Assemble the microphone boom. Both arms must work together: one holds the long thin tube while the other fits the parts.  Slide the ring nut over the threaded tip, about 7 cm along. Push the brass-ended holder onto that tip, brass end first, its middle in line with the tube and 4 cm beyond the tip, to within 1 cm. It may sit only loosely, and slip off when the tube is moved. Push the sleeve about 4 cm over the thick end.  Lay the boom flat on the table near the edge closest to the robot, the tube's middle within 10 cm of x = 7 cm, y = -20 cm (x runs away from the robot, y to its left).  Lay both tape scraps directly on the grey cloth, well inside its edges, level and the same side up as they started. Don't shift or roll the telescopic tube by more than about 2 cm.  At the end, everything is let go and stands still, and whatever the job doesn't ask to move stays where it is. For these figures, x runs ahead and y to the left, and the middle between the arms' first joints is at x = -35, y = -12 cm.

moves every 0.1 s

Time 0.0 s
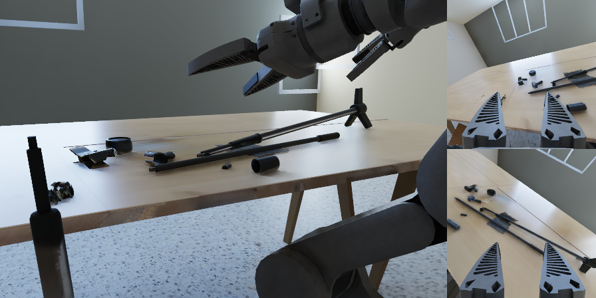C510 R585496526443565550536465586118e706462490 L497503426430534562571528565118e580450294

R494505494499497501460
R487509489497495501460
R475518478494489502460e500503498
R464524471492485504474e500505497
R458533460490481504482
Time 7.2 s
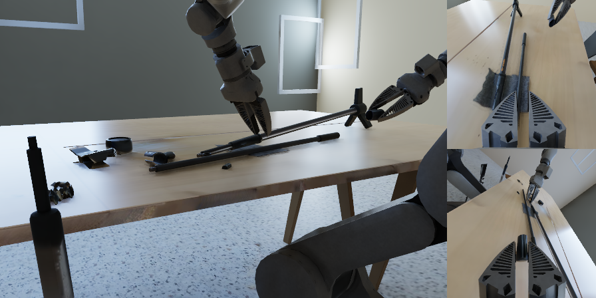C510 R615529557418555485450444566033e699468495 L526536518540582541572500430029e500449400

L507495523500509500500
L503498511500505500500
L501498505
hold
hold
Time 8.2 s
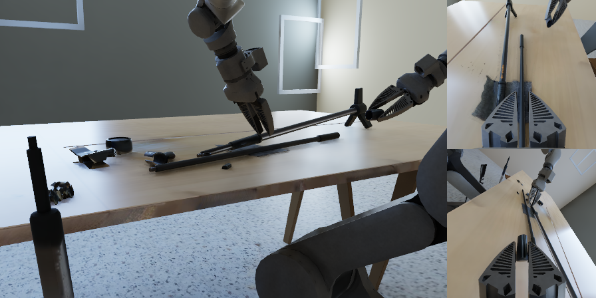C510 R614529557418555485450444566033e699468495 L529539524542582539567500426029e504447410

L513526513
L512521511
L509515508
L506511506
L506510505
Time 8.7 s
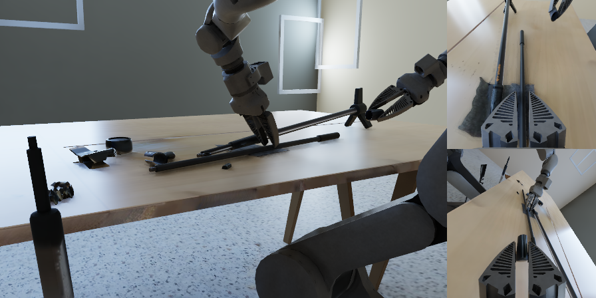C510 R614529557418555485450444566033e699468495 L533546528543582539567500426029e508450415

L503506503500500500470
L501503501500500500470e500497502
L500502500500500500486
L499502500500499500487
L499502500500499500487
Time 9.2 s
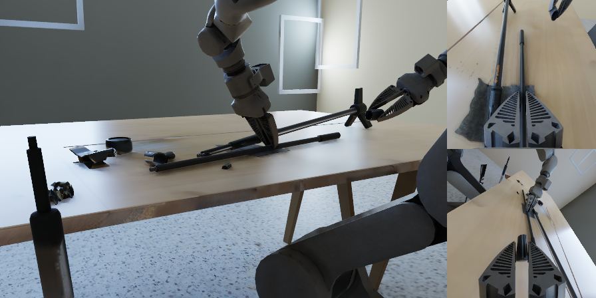C510 R614529557418555485450444566033e699468495 L534547529543582539567501425014e509450417

L499502500
L499502499
L499502499
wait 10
L500499499
L500496499
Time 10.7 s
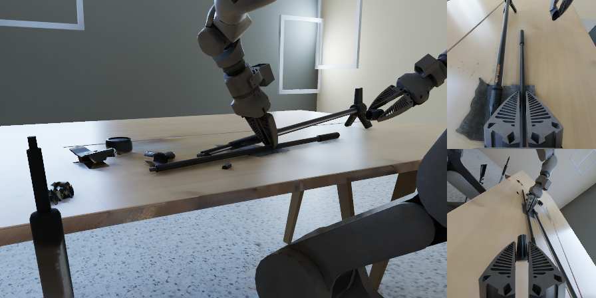C510 R614529557418555485450444566033e699468495 L534547529542582539567501426014e508450416

L500494496
L499492493500501500490
L498489490
L499487487
L498485484500502499490
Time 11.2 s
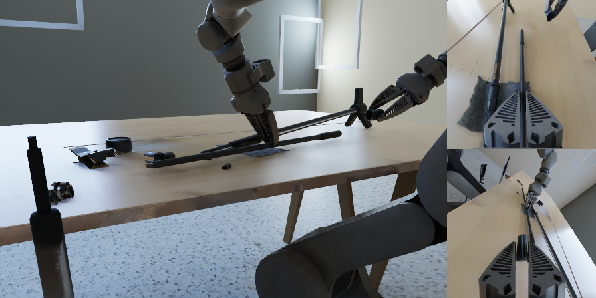C510 R614529557418555485450444566033e699468495 L533544524543582538566500425014e505449411

L498486483e489490485
L498485482500502499490
L495484481
L495483479500502500490
L497483478
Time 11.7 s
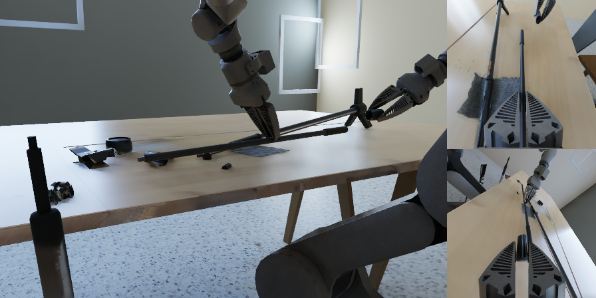C510 R614529557418555485450444566033e699468495 L532539513545582536564499423014e499446402

L497483478500502499490
L497484477
L496484479499502499490
L497484479e493485484
L497485481499501499490e493484485
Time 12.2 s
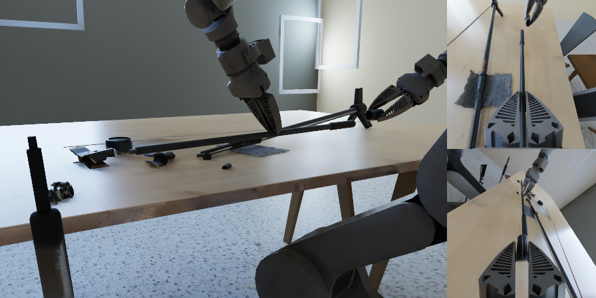C510 R614529557418555485450444566033e699468495 L532533502547582533562496421014e496442393

L495485483500501500490
L496487486500501499490
L499489485499502499490
L499489490
L500490493499501499490
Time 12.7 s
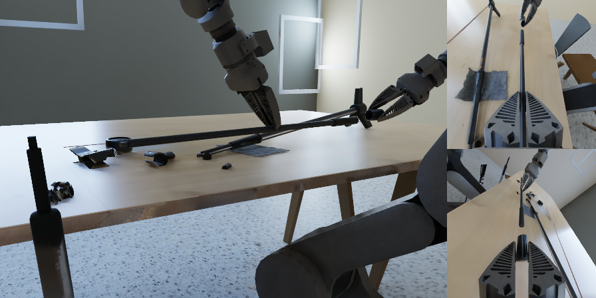C510 R614529557418555485450444566033e699468495 L531530495548582530560494420014e494438387

L500493496e499489500
L499495500e499491501
L496494504
L498494504
L499494504
L500494504
L500495504
L500495504
L500495504
L500495504
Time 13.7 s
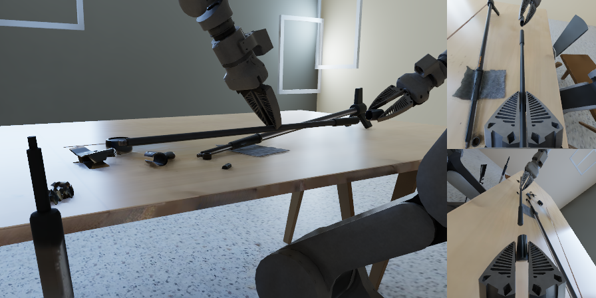C510 R614529557418555485450444566033e699468495 L530529493549582529560492421014e494436387

L500495504
L500496503
L500497501
L500498501
hold
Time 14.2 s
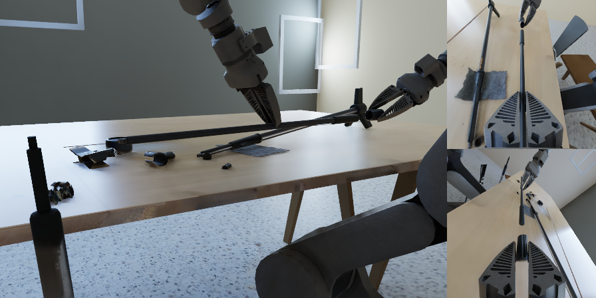C510 R614529557418555485450444566033e699468494 L530528494549582530560493420014e494436387

hold
R493501495
R486502491
R484505486
R483506485
R487506487
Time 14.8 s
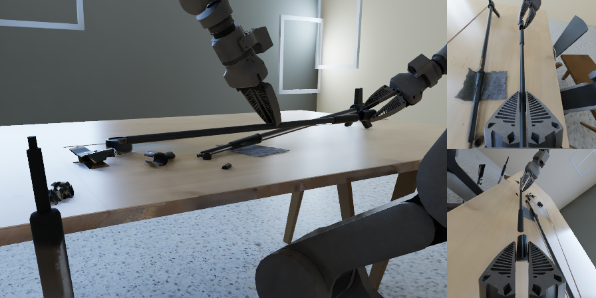C510 R606529552417554485451443566033e702467492 L530528494549582530560493420014e494436387

R492505491
R494503493
R494502494
R497503496
R500503499
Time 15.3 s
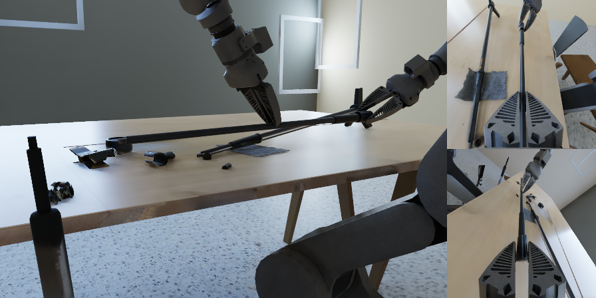C510 R603529549417554485451443566033e703467490 L530528494549582530560493420014e494436387

R502502501
R502502501
R502502501
R502502501e500503497
R502502501
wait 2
